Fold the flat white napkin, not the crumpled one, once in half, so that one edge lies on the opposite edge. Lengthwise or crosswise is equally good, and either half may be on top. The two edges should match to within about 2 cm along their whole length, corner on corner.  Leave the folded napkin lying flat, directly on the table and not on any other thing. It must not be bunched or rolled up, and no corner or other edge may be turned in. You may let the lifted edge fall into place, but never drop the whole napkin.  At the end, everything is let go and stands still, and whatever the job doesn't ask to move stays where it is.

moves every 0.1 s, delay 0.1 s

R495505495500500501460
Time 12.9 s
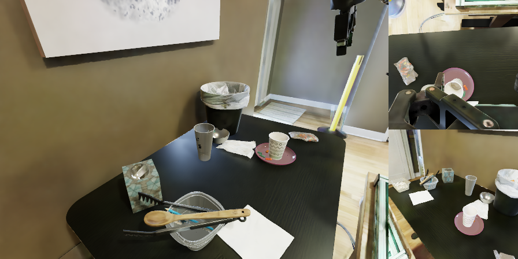C527 R611519397525597500434517427088e660456297

R490510491500501502460
R478520481499502504460
R468528473500503506460
R458538463500504508465
R453544456500504509474
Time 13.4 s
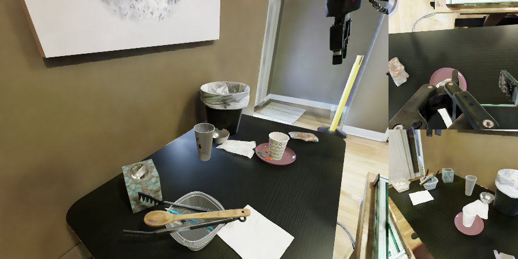C527 R605525392522598497433513427051e660456297

R451549452500505510484
R451550451501505511493
R452551451501506511500
R453552452500506511500
R453553453500506511500
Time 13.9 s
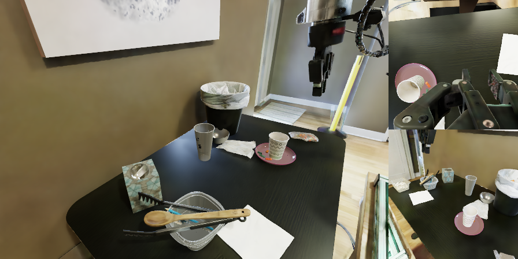C527 R583545373509599494428503430030e662457296

R454553454500506511500
R454555455500506511500
R454557457499507510500
R459556462499506509500
R462554466499506508500
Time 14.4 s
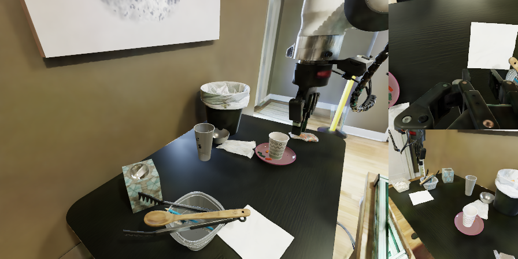C527 R565566356495600493425492434030e661456299

R469547473499504505500
R474541478499503503500
R481531485
R485524490
R490514494
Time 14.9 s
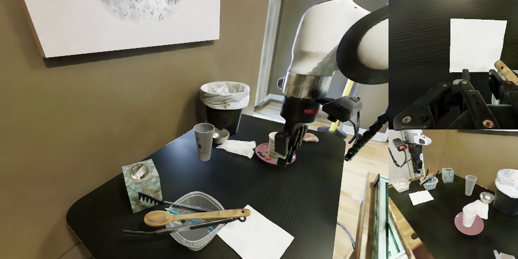C527 R557580349491599493424488436030e653453306

R493507496
R494502498
R495499498
R495498498
R496499498
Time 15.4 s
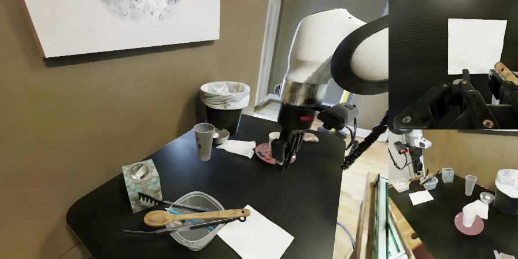C527 R556583348491599492424488436030e649452308

R497499499
R498499499
hold
hold
hold
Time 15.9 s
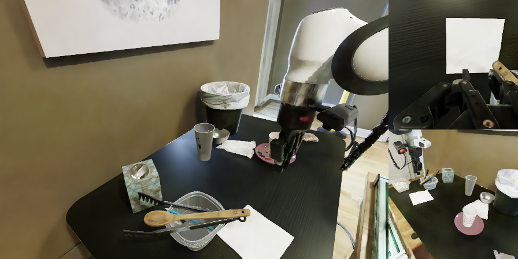C527 R555583348490599492423488437030e649452308

hold
R500508502499500500494
R501516504499500501494
R503531506498500501500
R506543507497499502500
R508545507497498502500
R509548508497498502500
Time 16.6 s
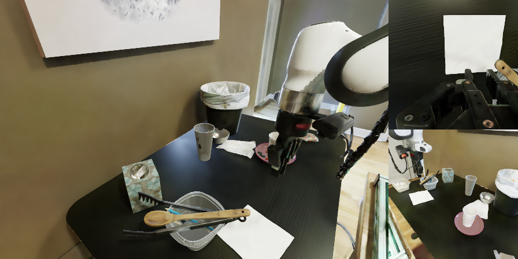C527 R555589349488599491422485439024e643451312

R508550508497498502500
R507549507497497502500
R507552507498497502500
R506553508498497502500
R504552509499497501500
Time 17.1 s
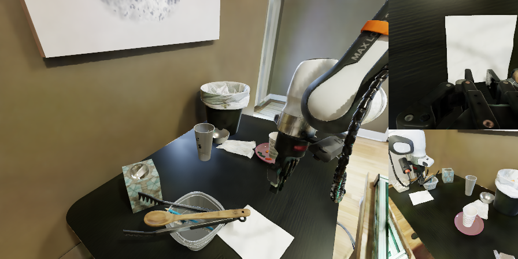C527 R557607349482598487422478441024e624452324

R501553510499497501500
R500554510499496501500
R499550509500496501500
R498548509500496500500
R498542510501497500500
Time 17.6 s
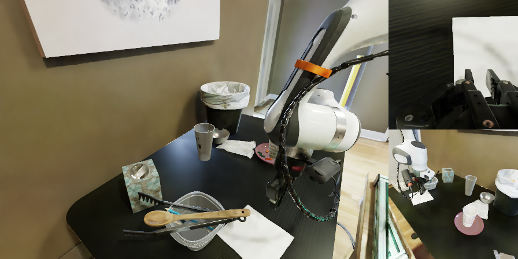C527 R558622350480597484423475441024e606459332

R498537510501497500500
R499528509502497500500
R499523509502497500500
R500518509502497500500
R500515509
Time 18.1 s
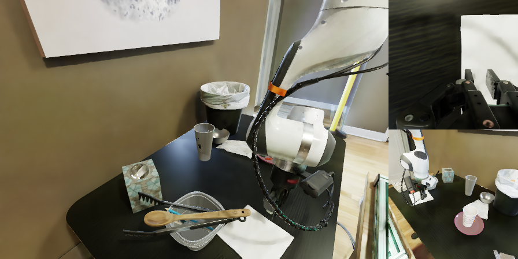C527 R557634350481597484423475441024e593467339

R501514509
R502513510
R502512510
R503512511
R503511511
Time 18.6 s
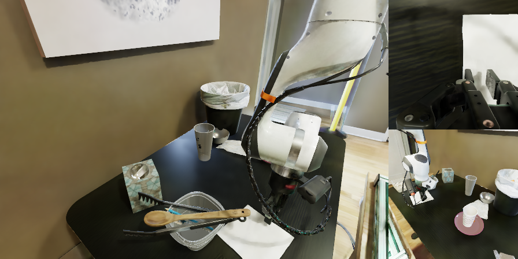C527 R557638350481597483424475441024e590471341

R503508511
R503505510
R502503509
R502502509
R503501509
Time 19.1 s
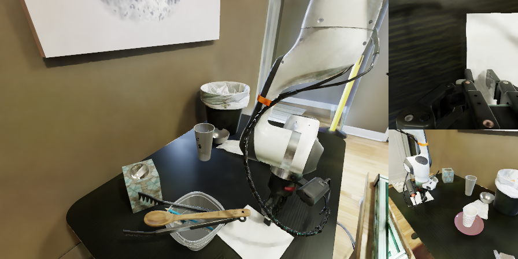C527 R557639350481597484424475441024e588472342

R503501508
R502501505
R501501502
hold
hold
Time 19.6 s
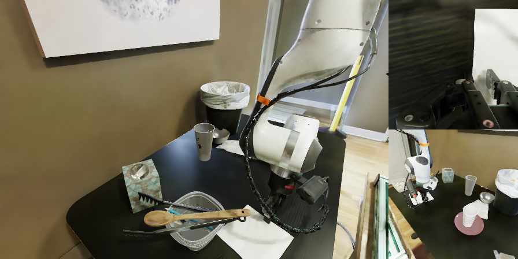C527 R558640352481597485425476439024e588473342

hold
hold
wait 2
R500499500500500500476
R500499500500500500476
R500499500500500500479
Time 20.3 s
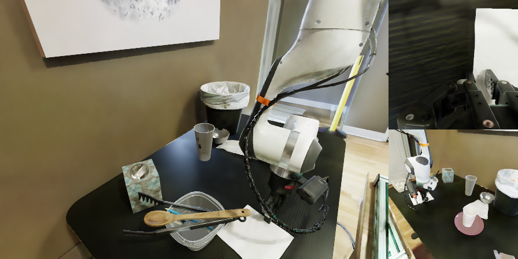C527 R558640352481597485425476439016e588473342

R500499499500500500489
R500499499500500500492
R500499499500500500492
R500499500500501500492
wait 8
R509494502
R518489505
R531481507
